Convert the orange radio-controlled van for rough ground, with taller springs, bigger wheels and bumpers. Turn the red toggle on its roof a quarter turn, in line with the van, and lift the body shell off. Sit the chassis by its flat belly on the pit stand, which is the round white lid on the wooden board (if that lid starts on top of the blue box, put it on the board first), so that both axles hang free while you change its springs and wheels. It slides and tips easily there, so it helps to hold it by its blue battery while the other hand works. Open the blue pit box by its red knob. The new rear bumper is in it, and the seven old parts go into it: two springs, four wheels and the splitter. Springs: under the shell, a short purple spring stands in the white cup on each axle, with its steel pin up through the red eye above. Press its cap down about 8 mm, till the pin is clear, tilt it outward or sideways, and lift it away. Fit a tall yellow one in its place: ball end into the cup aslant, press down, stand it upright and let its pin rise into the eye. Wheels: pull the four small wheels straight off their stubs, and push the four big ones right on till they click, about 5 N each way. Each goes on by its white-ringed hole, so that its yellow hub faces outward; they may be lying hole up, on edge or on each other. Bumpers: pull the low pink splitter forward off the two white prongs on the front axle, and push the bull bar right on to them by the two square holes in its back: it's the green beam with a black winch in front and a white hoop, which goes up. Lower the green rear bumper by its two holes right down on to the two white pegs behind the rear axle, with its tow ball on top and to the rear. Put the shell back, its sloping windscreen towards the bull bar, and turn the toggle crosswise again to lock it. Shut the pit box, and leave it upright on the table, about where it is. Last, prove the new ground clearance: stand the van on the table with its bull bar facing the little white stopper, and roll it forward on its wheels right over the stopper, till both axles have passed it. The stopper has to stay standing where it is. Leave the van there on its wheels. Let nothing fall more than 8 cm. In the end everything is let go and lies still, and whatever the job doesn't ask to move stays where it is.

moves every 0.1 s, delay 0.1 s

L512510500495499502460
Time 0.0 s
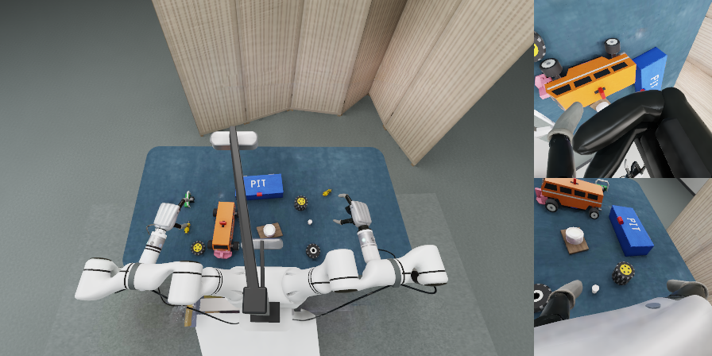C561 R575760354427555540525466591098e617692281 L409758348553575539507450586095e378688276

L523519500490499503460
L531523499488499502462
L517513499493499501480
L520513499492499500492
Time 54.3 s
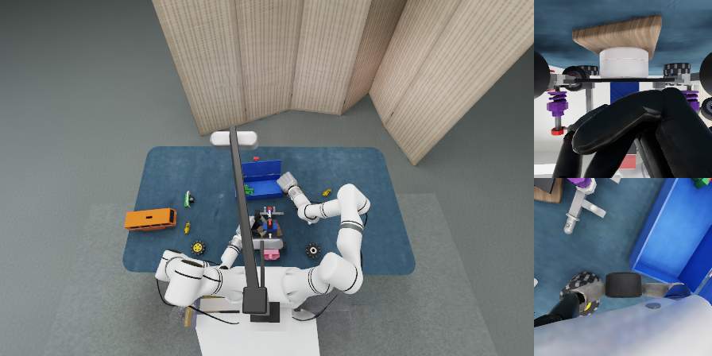C561 R521794394500600503449497586042e573699337 L495801345595532504496500600030e408743294

R483503517503488487490 L498501501
R483503518504488488490 L497501502
R483503518503488488490 L497501502
R483503518503487487490 L498501501
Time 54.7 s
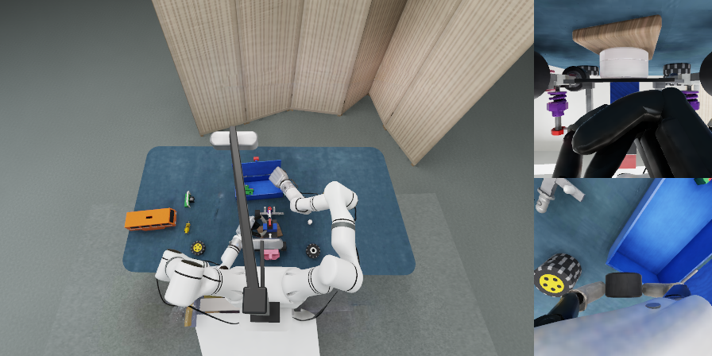C561 R515794402516598510437502578042e563697340 L495801345595532504496500600030e408743294

R483503518504488487490 L498501501
R483506518504488487490 L497501502
R482507518503488487490 L497501502
R488519510502492491490 L498501501
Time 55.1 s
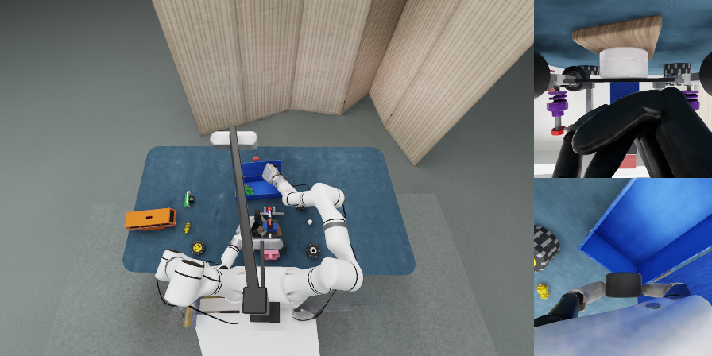C561 R509794412533592522425512565042e551699340 L495801345595532504496500600030e408743294

R493528502500496496490 L498501501
R497526496499498499490 L497501502
R498519497 L497501502
R498517499 L498501501
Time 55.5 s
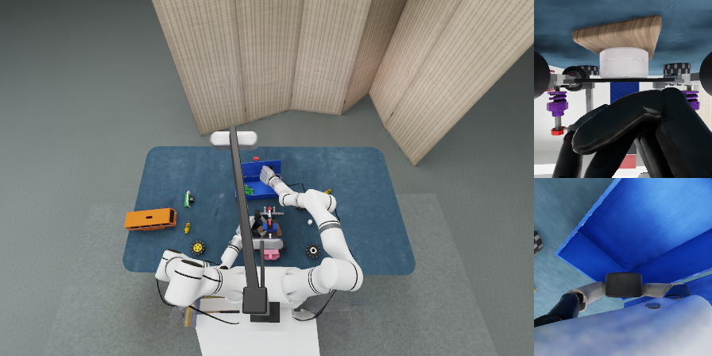C561 R507802414537589525422515561042e547707339 L495801345595532504496500600030e408743294

R497518497 L498501501
R497515496 L497501502
R498512497 L497501502
R498509497 L498501501
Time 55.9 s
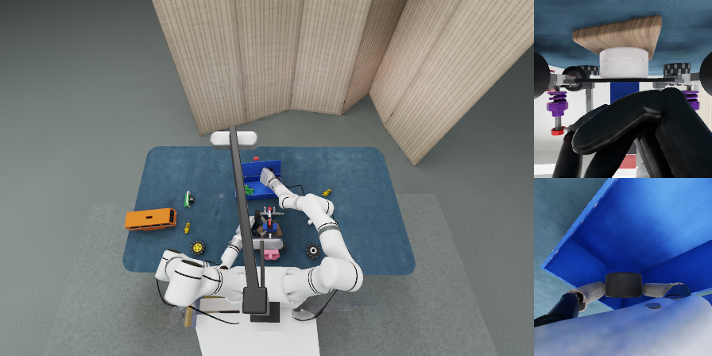C561 R507808414537589525422515561042e546713337 L495801345595532504496500600030e408743294

R498508497 L498501501
R498509497 L497501502
R498510497 L497501502
R498510497 L498501501
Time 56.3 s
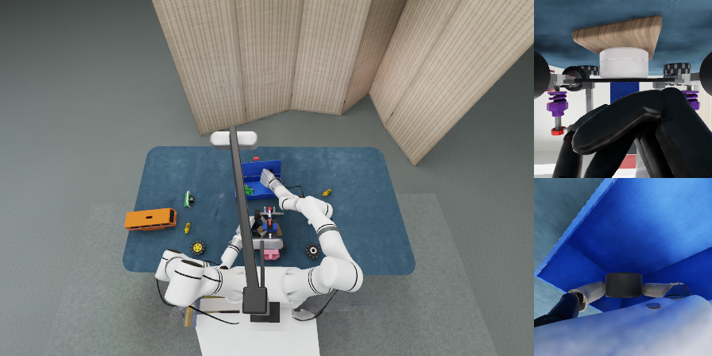C561 R507810415537589526422515561042e546716335 L495801345595532504496500600030e408743294

R498506497499499500517 L498501501
R498503497499499500517 L497501502
R498502498499500500515 L497501502
R499502498499500500505 L498501501
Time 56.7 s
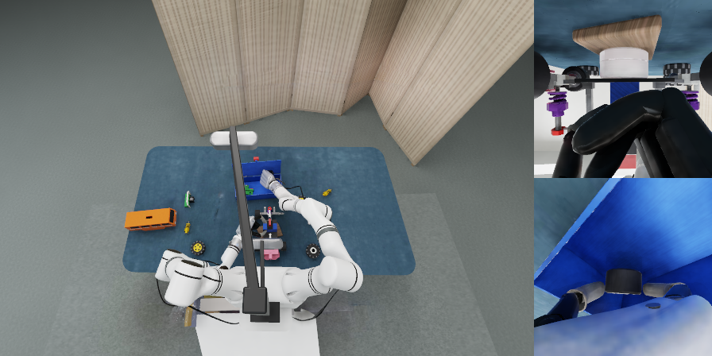C561 R506812414537589525422515561045e545718335 L495801345595532504496500600030e408743294

R498501498 L498501501
R498502498 L497501502
R499501499 L497501502
L498501501
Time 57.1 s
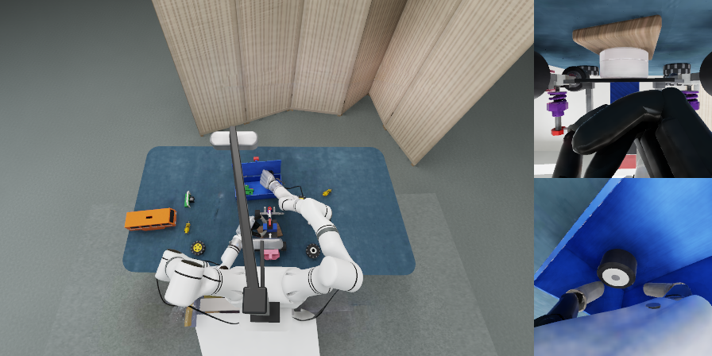C561 R506812414537590525422515561046e545717335 L495801345595532504496500600030e408743294

L498501501
L497501502
L497501502
L498501501
L498501501
L498501502
L497501502
L497501502
L498501501
L498501501
L498501502
L497501502
R500488500 L497501502
R500475500 L498501501
R502466502 L498501501
R504466502501501501500 L498501502
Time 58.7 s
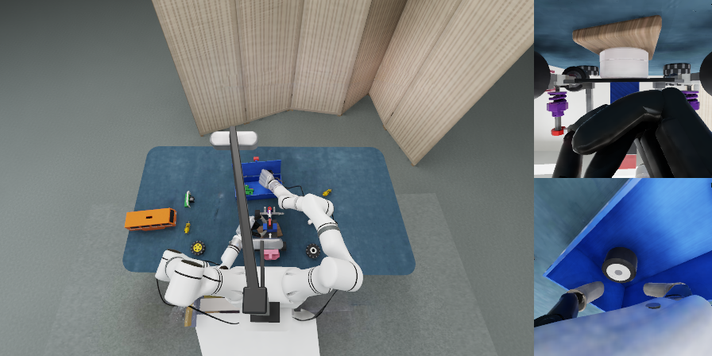C561 R505809413537590524421516560046e546712337 L495801345595532504496500600030e408743294

R503477486497504506500 L497501502
R503486473495507511500 L497501502
R502493477496506509500 L498501501
R503494479496506509487 L498501501
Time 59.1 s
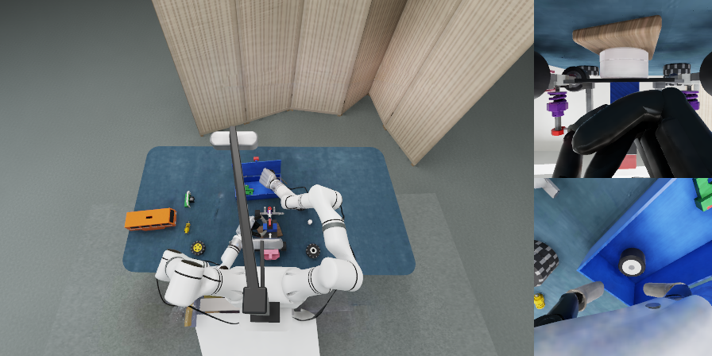C561 R506799405529594517424511564046e552700340 L495801345595532504496500600029e408743294

R502494473494508513487 L498501502
R502496469492509514495 L497501502
R502496473493509514500 L497501502
R502496476493509515500 L498501501
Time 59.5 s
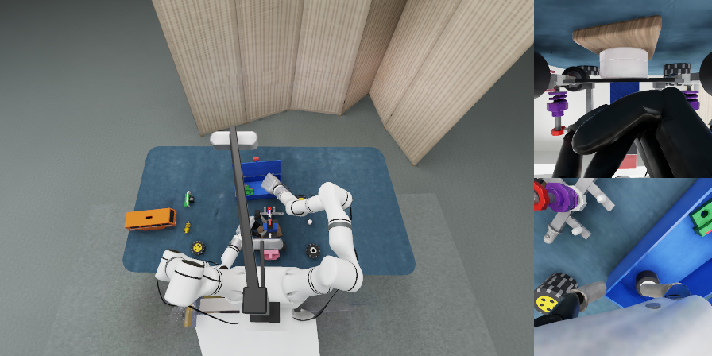C561 R506798393512599505430505571039e560698340 L495801345595532504496500600029e408743294

R502497477493509514500 L498501501
R502497479493509514500 L498501502
R501499480493509515500 L497501502
R502499482493509514500 L497501502
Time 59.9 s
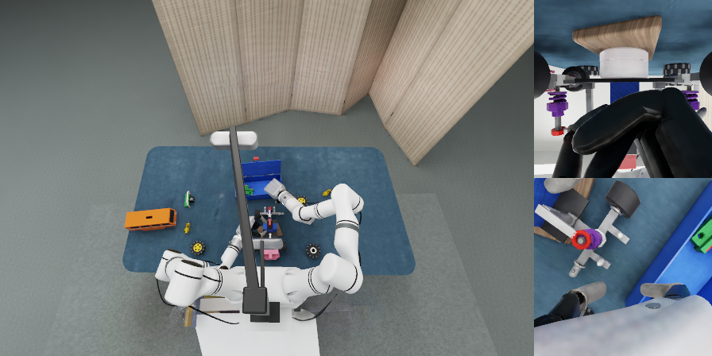C561 R505797384493600494438500579039e569701338 L495801345595532504496500600029e408743294

R501499482493508514500 L498501501
R501499483493508514500 L498501501
R502500484493509514500 L498501502
R501500485493509514500 L497501502
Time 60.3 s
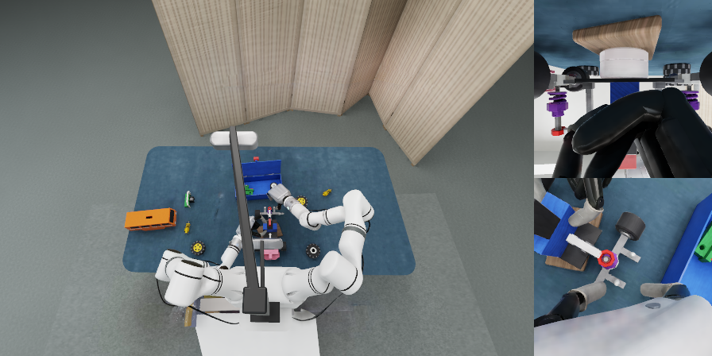C561 R505797376471594485449498586039e579706333 L495801345595532504496500600029e408743294

R500500486493508514500 L497501502
R499500489493508515500 L498501501
R499501491493508515500 L498501501
R498503494493508514500 L498501502
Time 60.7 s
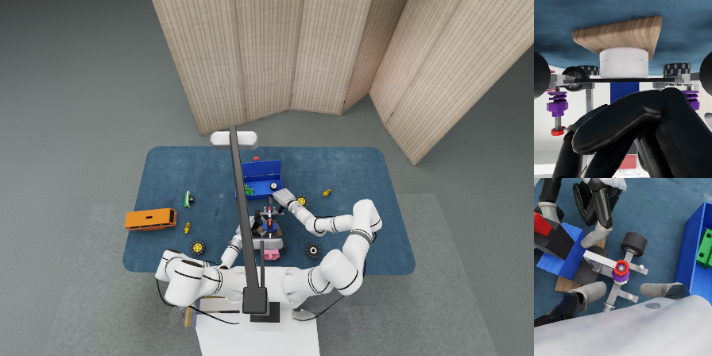C561 R505797370446582480463498593039e588713325 L495801345595532504496500600029e408743294

R496505497493508514500 L497501502
R494507497495505508500 L497501502
R494508497498502502500 L498501501
R494507498 L498501501
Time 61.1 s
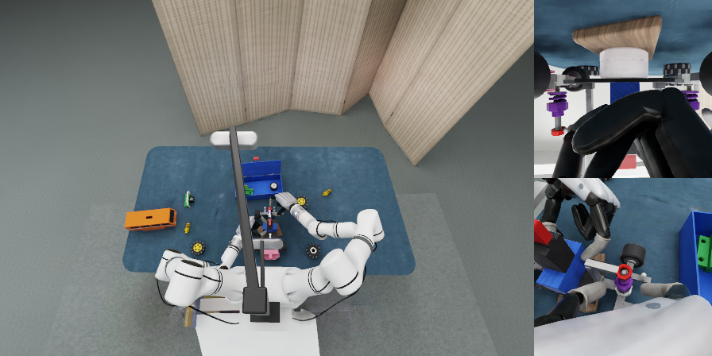C561 R504798368433571479471501596039e591720320 L495801345595532504496500600029e408743294

R496507499 L498501502
R496506499 L497501502
R496506499500500501500 L497501502
R496506499 L498501501
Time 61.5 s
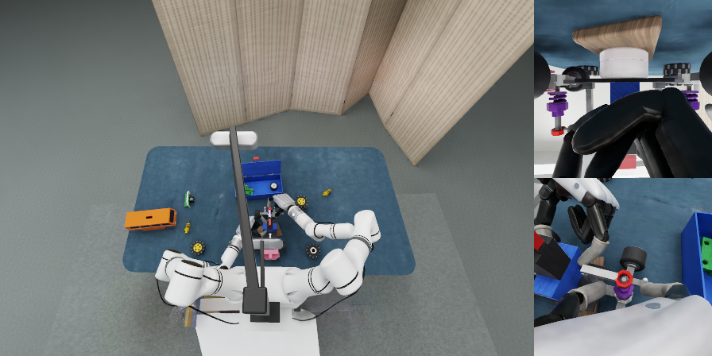C561 R501801367432570479472502596039e589722320 L495801345595532504496500600029e408743294

R499504499500500500463 L498501501
R500502500500500500463 L498501502
R501501501500501499482 L497501502
R501501501500501499482 L497501502
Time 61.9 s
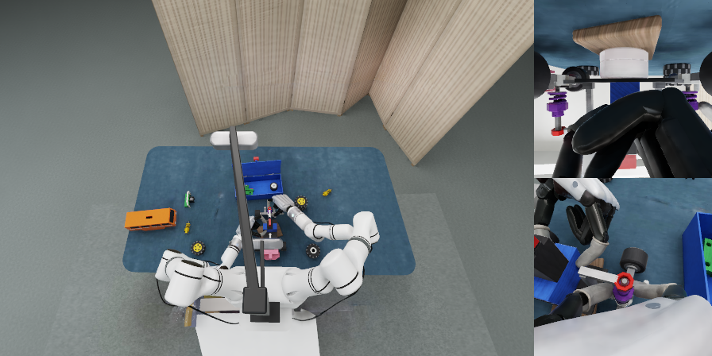C561 R500802367431569479472502596023e589724319 L495801345595532504496500600029e408743294

R501501500500500500482 L498501501
L498501501
L498501502
L497501502
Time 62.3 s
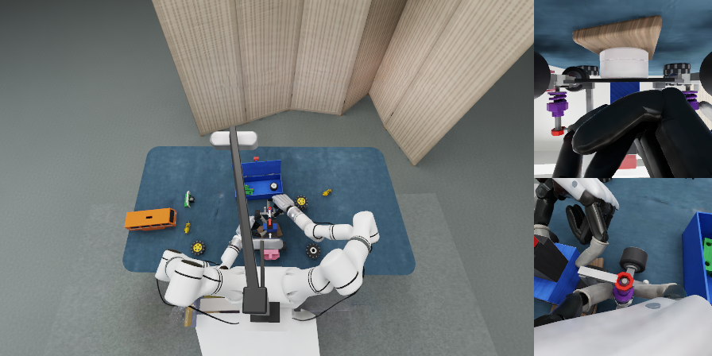C561 R500802367431569479472502596023e589724319 L495801345595532504496500600029e408743294

L497501502
L498501501
L498501501
L498501502
L497501502
L497501502
L498501501
L498501501
L498501502
L497501502
R500503500 L497501502
R500506500 L498501501
R500507500 L498501501
R500507499 L498501502
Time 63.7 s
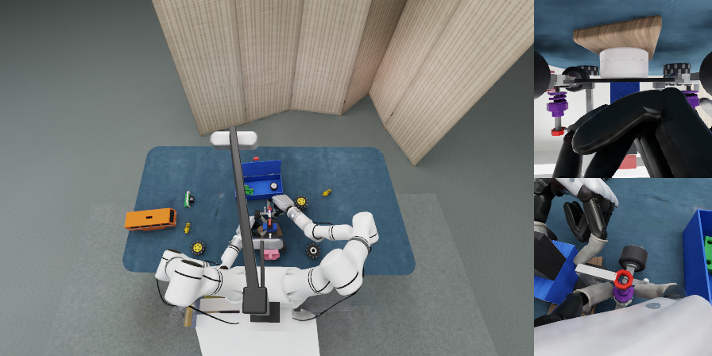C561 R500803367431570479472502596023e588725319 L495801345595532504496500600030e408743294

R500504500 L497501502
L497501502
L498501501
L498501501
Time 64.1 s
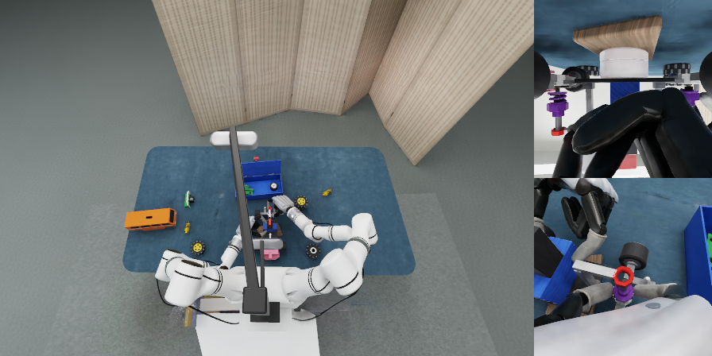C561 R500805367431570479472502596023e588726317 L495801345595532504496500600030e408743294

L498501502
L497501502
L497501502
L498501501
L498501501
L498501502
L497501502
L497501502
L498501501
R501500500500500506490 L498501501
R502500500500500512490 L498501502
R504502498501500513490 L497501502
R503502498501499512490 L497501502
R504499498501498513490 L498501501
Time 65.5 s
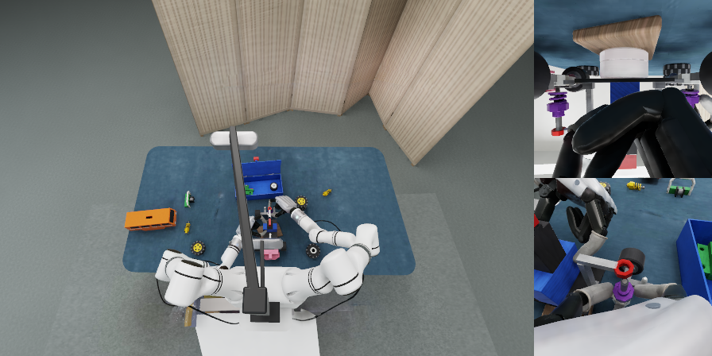C561 R501804368421558480474498597023e591731310 L495801345595532504496500600030e408743294

R506495498502498513490 L498501501
R508491498503498510490 L498501502
R508487498502499508490 L497501502
R506490500501499504490 L497501502
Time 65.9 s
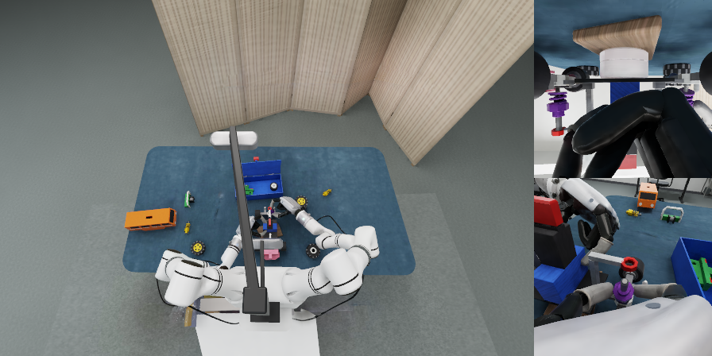C561 R503802367411540479474493596023e590733308 L495801345595532504496500600030e408743294

R502495501 L498501501
R500498501 L498501501
R499498501 L498501502
R499498501 L497501502
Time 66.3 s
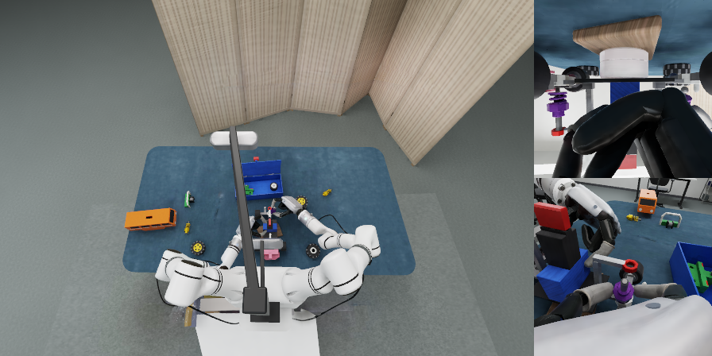C561 R504800367410538479474492596023e591732309 L495801345595532504496500600029e408743294

R499497500 L497501502
R499498500 L498501501
L498501501
L498501502
L497501502
L497501502
L498501501
L498501501
R507496501 L498501502
R514492501 L497501502
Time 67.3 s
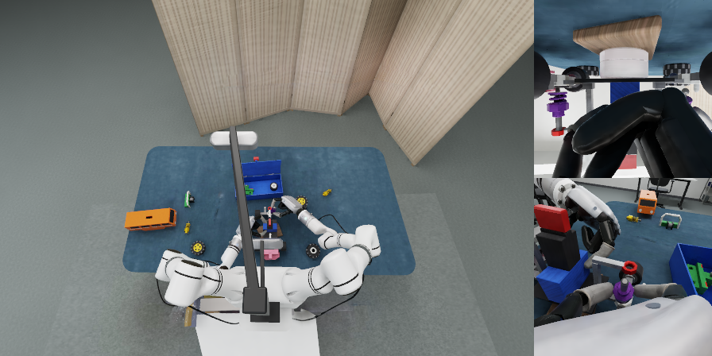C561 R505799367410537479474492596023e592730309 L495801345595532504496500600029e408743294

R523480510501497493490 L497501502
R527469519502494487490 L498501501
R523470527503494485490 L498501501
R516481524503493484490 L498501502
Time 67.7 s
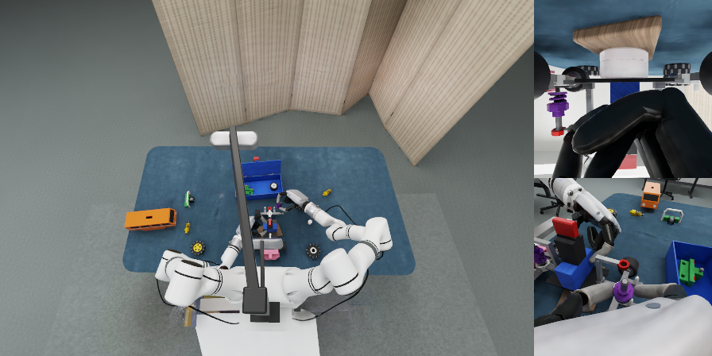C561 R513790373416548475468493594023e598719313 L495801345595532504496500600029e408743294

R506490522502492485490 L497501502
R502495524502493485490 L497501502
R499501524502493484490 L498501501
R497504524502493484490 L498501501
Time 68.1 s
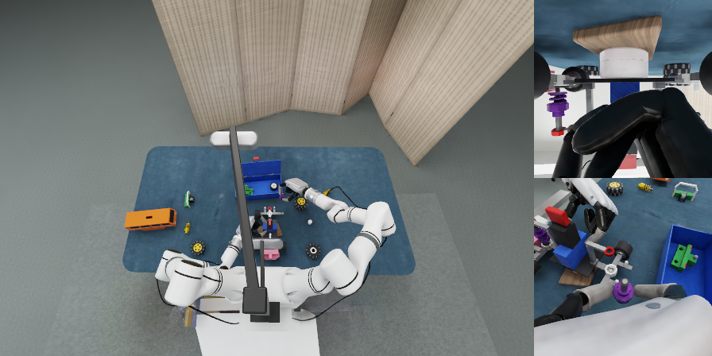C561 R515787381429564469458498591023e596707321 L495801345595532504496500600029e408743294

R495507523502493484490 L498501502
R495509523502493484490 L497501502
R493509523502492484490 L497501502
R492510522503492484490 L498501501
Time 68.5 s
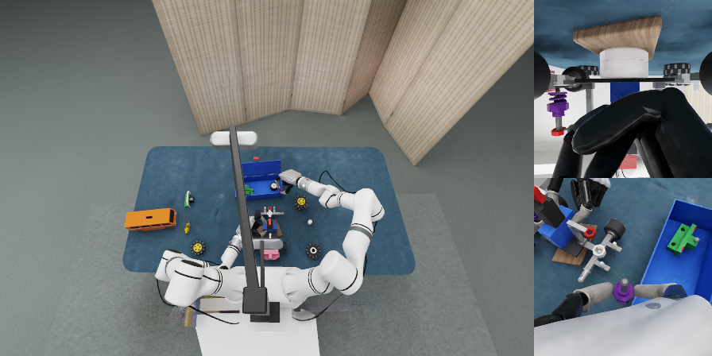C561 R513789392451580465449507586023e583699332 L495801345595532504496500600029e408743294

R492512522504491483490 L498501501
R493514522503492483490 L498501502
R495509512502494490490 L497501502
R498513503501496495490 L497501502
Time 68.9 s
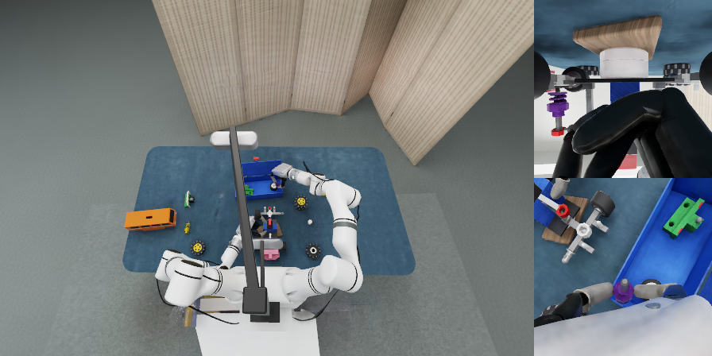C561 R510793401472589464443515581023e564694340 L495801345595532504496500600029e408743294

R501519500 L498501501
R499519500 L498501501
R499516500 L498501502
R500513500500499499490 L497501502
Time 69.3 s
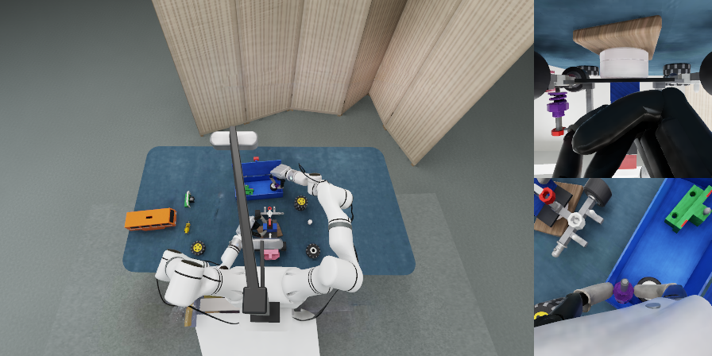C561 R509799402475590464442516580023e559699340 L495801345595532504496500600029e408743294

R499510499 L497501502
R499509499 L498501501
R499508499 L498501501
R500509498 L498501502
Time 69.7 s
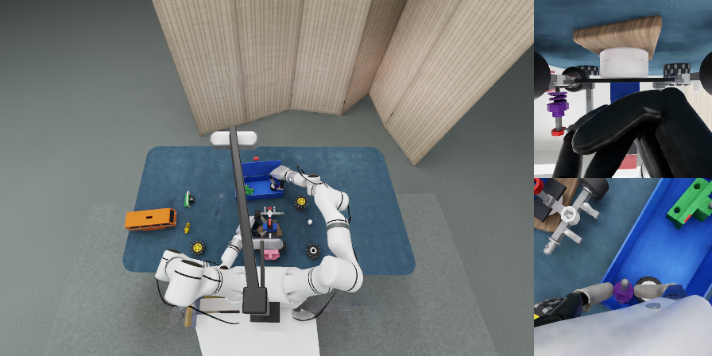C561 R509803402476590464441516579023e557703340 L495801345595532504496500600029e408743294

R500509498 L497501502
R500506498500500499514 L497501502
R500502499500500499514 L498501502
R499500499500500500510 L498501501
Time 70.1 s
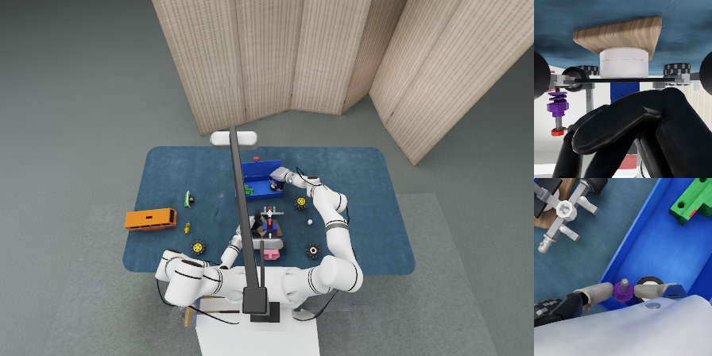C561 R510805402477591464441516579023e556705339 L495801345595532504496500600029e408743294

L498501501
L497501502
L497501502
L498501502
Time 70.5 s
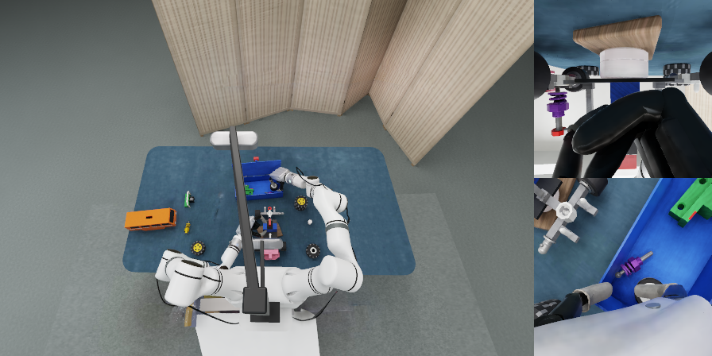C561 R509805402477591464441516579025e556705339 L495801345595532504496500600029e408743294

L498501502
L498501502
L498501502
L497501502
L497501502
L498501501
L498501502
L498501502
L497501502
L497501502
L498501502
L498501502
R502490500 L498501502
R503480500 L498501502
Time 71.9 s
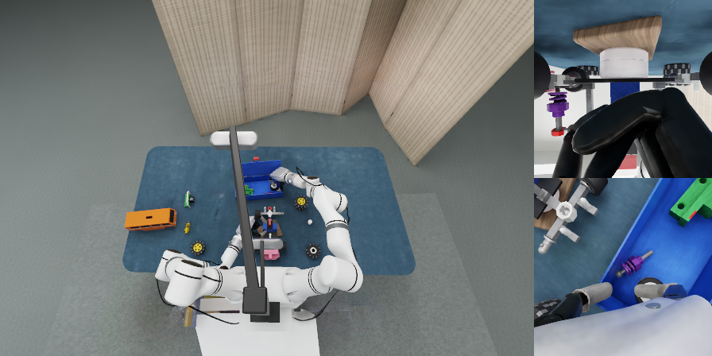C561 R509805401477591464441517579025e557704339 L495801345595532504496500600029e408743294

R516481502505496500500 L497501502
R529490500509492499500 L497501502
R532495498508494500500 L498501502
R529494499509494501508 L498501502
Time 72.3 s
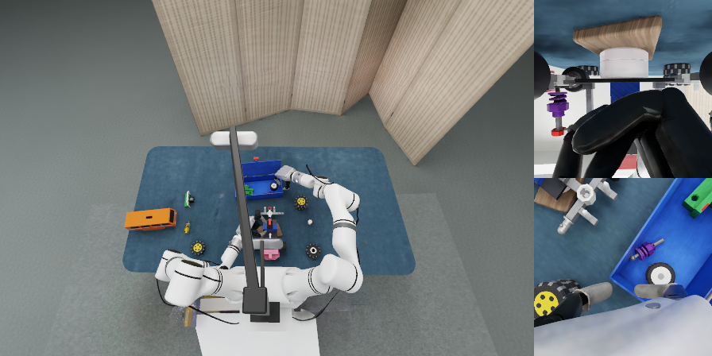C561 R518800402482594471435511575025e567700339 L495801345595532504496500600029e408743294

R532495499509493500508 L498501501
R531497499508493499506 L498501502
R530497499510493498500 L497501502
R534499498511493496500 L497501502
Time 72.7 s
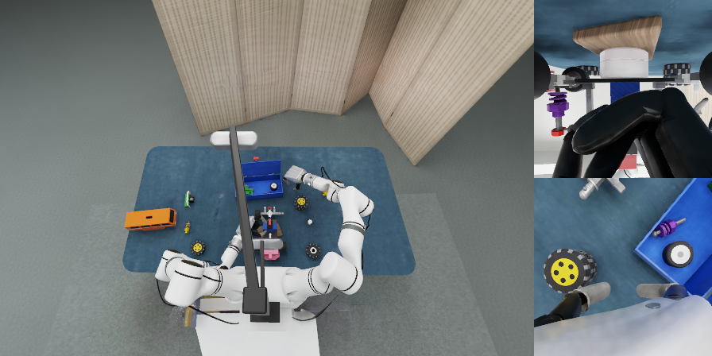C561 R531799401486597482428503569030e578701335 L495801345595532504496500600029e408743294

R530499498509495497500 L498501502
R528501499510497495500 L498501502
R531503499512498492500 L498501502
R523502497507500495500 L498501502
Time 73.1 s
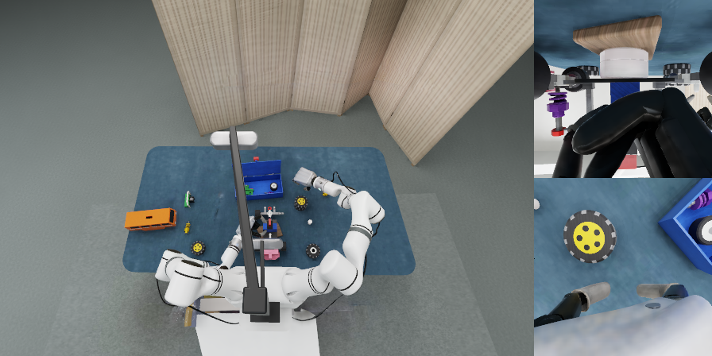C561 R545799401496600498423498563030e587703330 L495801345595532504496500600029e408743294

R521503498508502494500 L497501502
R525505500512502490500 L497501502
R526510496510506489500 L498501502
R522510496510506489500 L498501502
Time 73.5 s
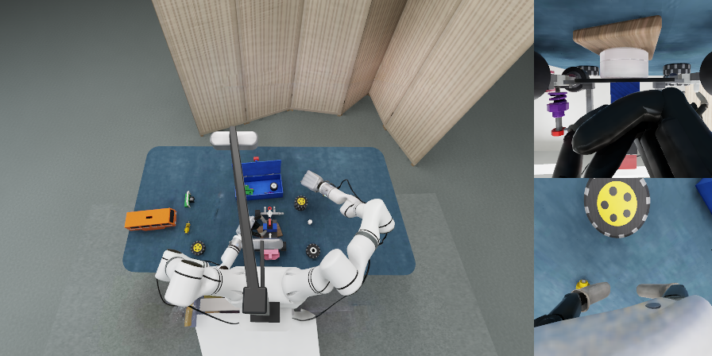C561 R556801402511598514423499564030e595707322 L495801345595532504496500600029e408743294

R516511494509507491500 L498501502
R517511495510508491500 L498501502
R514513495509509493500 L497501502
R513514495509509493500 L497501502
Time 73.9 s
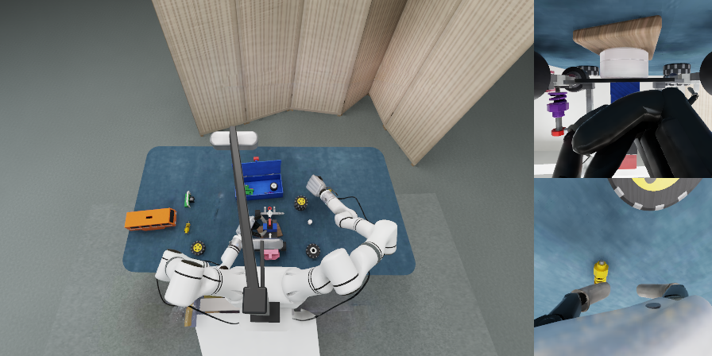C561 R567804401532590529429502570030e600720308 L495801345595532504496500600029e408743294

R512511497509508492500 L498501502
R511510497508507493500 L498501502
R510507498507506495500 L498501502
R505505499504503497500 L498501502
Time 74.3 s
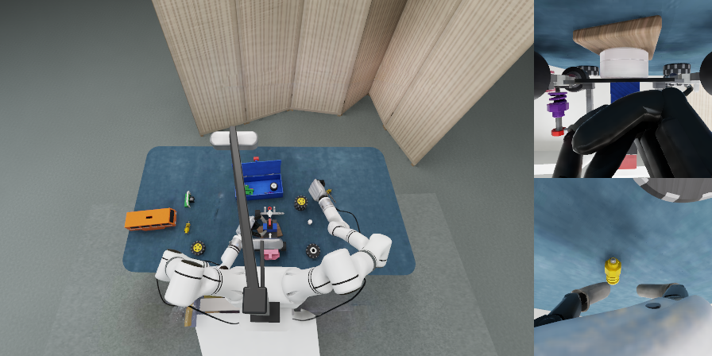C561 R572808400546581537436501577030e597732300 L495801345595532504496500600029e408743294

R504504500503502497500 L497501502
R505503500504502496500 L497501502
R504504499504502496500 L498501502
R504505499503502496500 L498501502
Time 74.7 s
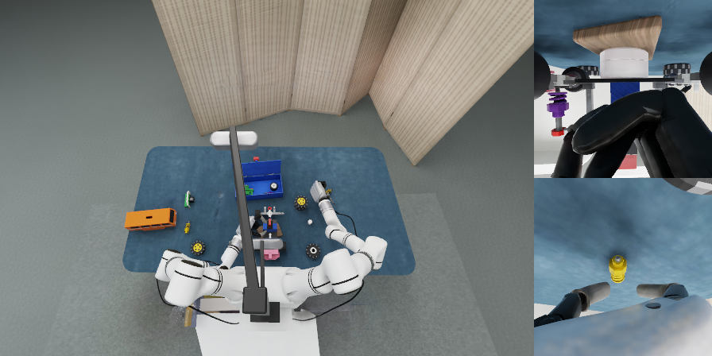C561 R575809400551576539439500579030e594736299 L495801345595532504496500600029e408743294

R505505499503503496500 L498501502
R505504499504502496500 L498501502
R501502499503501498500 L497501502
L497501502
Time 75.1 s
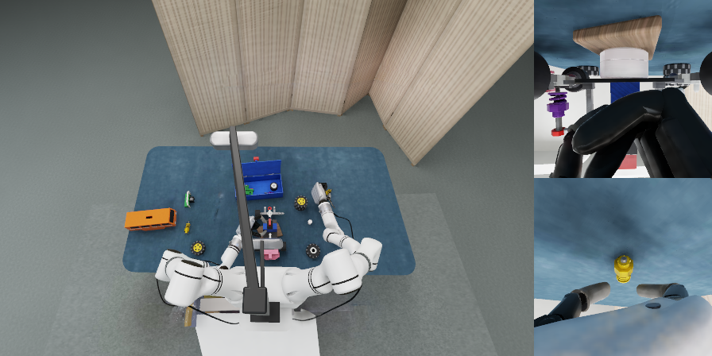C561 R578811400556572541441500581030e591739299 L495801345595532504496500600029e408743294

L498501502
L498501502
L498501502
L497501502
L497501502
L498501502
L498501502
L498501502
L497501502
L497501502
L498501502
R501506500 L498501502
R501511500 L498501502
R500512500 L497501502
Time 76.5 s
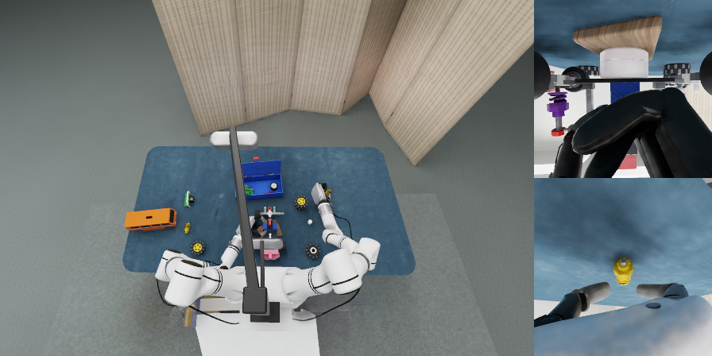C561 R578812400557571541442499581030e589739299 L495801345595532504496500600029e408743294

R499509500 L497501502
R500508500 L498501502
R500508500 L498501502
R500508500 L498501502
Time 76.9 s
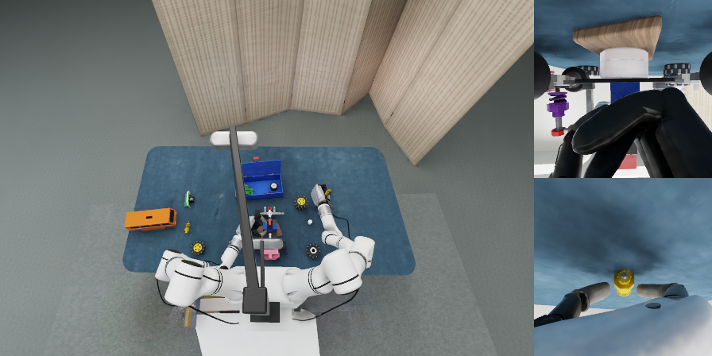C561 R578816400557571541442499581030e586741301 L495801345595532504496500600029e408743294

R499507500 L497501502
R499505499 L497501502
R499502499499500500466 L498501502
R500500500499500500466 L498501502
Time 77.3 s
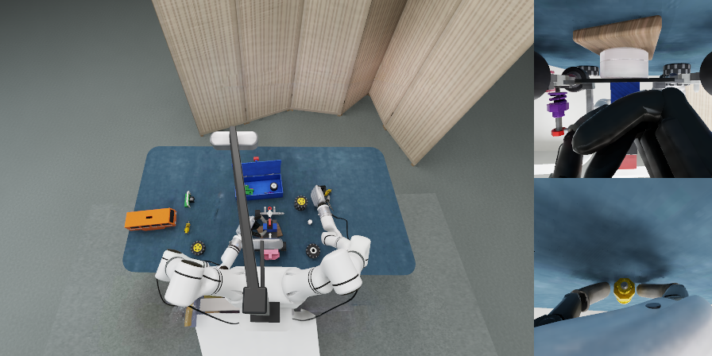C561 R578818400557571542441500581026e584742302 L495801345595532504496500600029e408743294

R500500500500500500483 L498501502
R502500500500500500483 L497501502
R501500500500500500483 L497501502
L498501502
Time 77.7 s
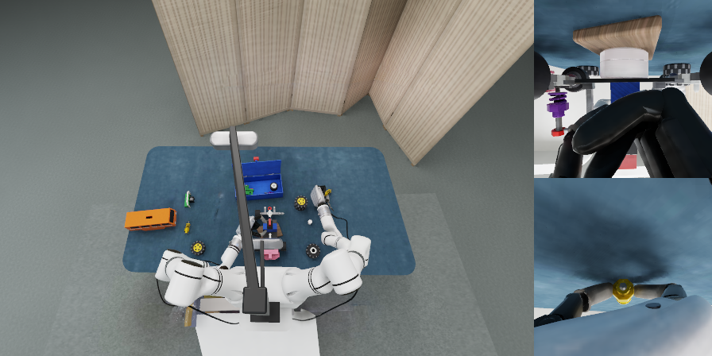C561 R578818400557571541441500581022e585741301 L495801345595532504496500600029e408743294

L498501502
L498501502
L497501502
L497501502
L498501502
L498501502
L498501502
L497501502
L497501502
L498501502
L498501502
L498501502
R498486499498500504490 L497501502
R495472498496499507490 L497501502
R494471497494500513490 L498501502
R492480495491500516490 L498501502
